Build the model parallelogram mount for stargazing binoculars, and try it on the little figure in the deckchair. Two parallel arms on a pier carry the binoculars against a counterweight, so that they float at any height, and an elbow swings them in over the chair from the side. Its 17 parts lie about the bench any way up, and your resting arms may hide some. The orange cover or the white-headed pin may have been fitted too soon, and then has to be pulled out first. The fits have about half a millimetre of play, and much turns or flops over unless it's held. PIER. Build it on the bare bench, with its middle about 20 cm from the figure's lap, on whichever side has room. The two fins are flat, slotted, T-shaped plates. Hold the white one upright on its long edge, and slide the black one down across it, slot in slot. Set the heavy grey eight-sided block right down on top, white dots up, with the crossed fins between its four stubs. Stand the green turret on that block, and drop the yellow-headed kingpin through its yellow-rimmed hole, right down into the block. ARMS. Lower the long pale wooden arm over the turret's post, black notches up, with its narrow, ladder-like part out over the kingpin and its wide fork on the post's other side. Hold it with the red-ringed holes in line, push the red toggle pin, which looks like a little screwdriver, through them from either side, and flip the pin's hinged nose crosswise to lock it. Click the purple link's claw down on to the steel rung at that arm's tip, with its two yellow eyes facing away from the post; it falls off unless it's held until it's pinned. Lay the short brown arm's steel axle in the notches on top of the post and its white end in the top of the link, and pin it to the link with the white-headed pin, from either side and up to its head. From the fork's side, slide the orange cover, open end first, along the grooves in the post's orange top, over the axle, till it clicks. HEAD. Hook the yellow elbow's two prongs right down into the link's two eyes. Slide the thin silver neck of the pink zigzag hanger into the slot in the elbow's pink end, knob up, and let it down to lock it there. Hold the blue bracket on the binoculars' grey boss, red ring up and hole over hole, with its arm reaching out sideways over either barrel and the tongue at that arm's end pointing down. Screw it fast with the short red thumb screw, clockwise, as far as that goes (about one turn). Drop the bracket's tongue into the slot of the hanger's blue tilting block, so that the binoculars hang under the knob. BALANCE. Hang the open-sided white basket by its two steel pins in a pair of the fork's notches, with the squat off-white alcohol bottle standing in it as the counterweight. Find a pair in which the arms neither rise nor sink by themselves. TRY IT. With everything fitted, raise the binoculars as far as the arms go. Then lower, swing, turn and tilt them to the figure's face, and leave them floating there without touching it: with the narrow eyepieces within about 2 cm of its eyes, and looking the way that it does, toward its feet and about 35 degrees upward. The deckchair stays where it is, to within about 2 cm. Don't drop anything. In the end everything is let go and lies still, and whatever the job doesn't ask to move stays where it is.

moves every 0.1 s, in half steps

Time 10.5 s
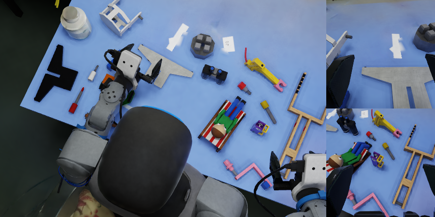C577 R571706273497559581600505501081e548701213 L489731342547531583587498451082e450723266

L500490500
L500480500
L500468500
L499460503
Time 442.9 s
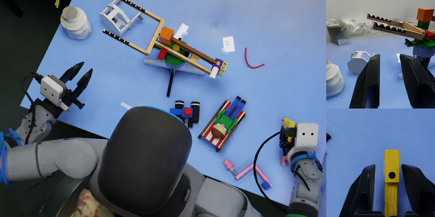C577 R583743293501563578600501498031e562693223 L456706324560502580580499440022e414674264

R498504501
R496502501
hold
hold
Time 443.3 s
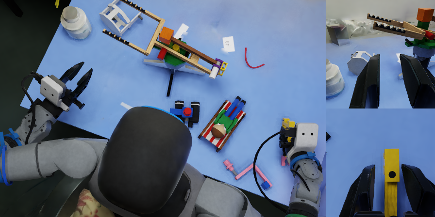C577 R583744293502563577600501497031e562693223 L456706324560502580580499440022e414674264

hold
hold
hold
R500500500500500500469
R500500500500500500469
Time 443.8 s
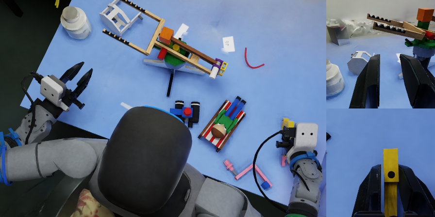C577 R583744293502563577600501497015e562693223 L456706324560502580580499440022e414674264

R500500500500500500483
R500500500500500500486
R500500500500500500486
R500500500500500500486
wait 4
R500490500 L515502499502502499500
R500480500 L528504497501504497500
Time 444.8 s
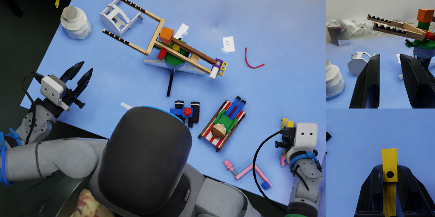C577 R583744293501564577600500498014e562692222 L457706324560501580580500440022e414675264

R502470499 L558510491503512497500
R503462501 L577514484502516495500
R494460508500494500490 L605520479502522495500
R486458515499488498490 L620526474502524495500
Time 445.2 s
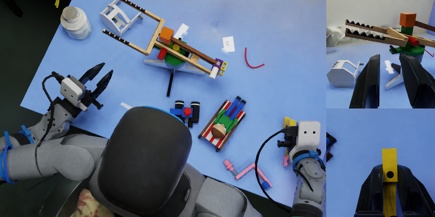C577 R582738293500564576600499500014e564688222 L470707323567494574574499433022e415684266

R467454528494474496490 L631530470501528496500
R450452538490462495490 L634532467501528496500
R434450548485448493490 L636534464499530498500
R426456549481442494490 L638534463501530497500
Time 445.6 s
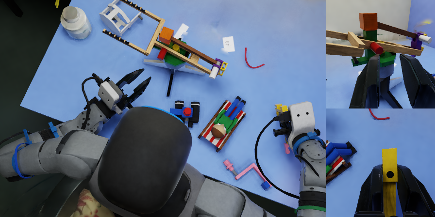C577 R574728302485568572597495525014e568682228 L493710320576487563563498423022e421702270

R429464541478444493490 L627532465502530499500
R437474532478448493490 L618532468502528499500
R443482526476452491490 L596528471503524501500
R448482526478454491490 L582522474503520501500
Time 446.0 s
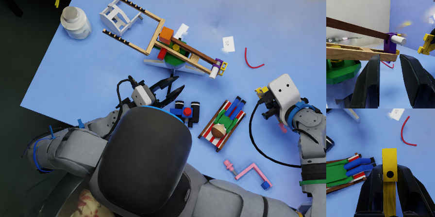C577 R561720311466575557582494557014e572679241 L512714316584484552552498415022e432715275

R450484528475454489490 L557516481503514501500
R450482528477454489490 L543510483502510499500
R453482529477454489490 L523504488502508499500
R455480530479456488490 L514498491502506499500
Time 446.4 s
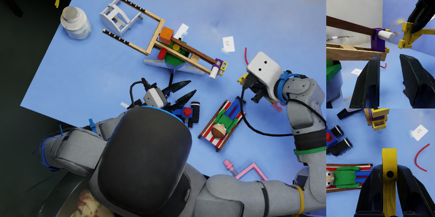C577 R550715318456582537560497580014e572678256 L518716315586485548549498413022e437718276

R464482529482462489490 L506494494
R470484525484468491490 L506492494
R483488518489478493490 L506492494
R490488514494486496490 L506492494
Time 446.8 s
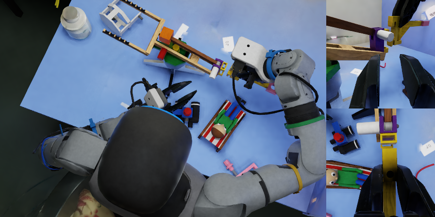C577 R544712322454586521543501590014e569675268 L518717314587485548548498412022e437718276

R499492509497494497490 L505492496
R500492506 L503494497
R502492506 L501496497
R500492506
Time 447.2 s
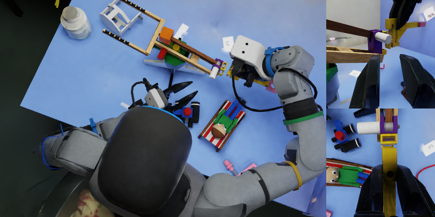C577 R544712322454587518542503591014e568675269 L519716314587484547547498412022e437718276

R500490506
R500490506
R501494504
R501496504
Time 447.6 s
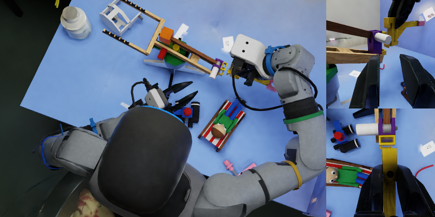C577 R544712322455587519542502591014e568675269 L519716314587484547547499412022e437718276

hold
hold
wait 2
R496500499
R494500500
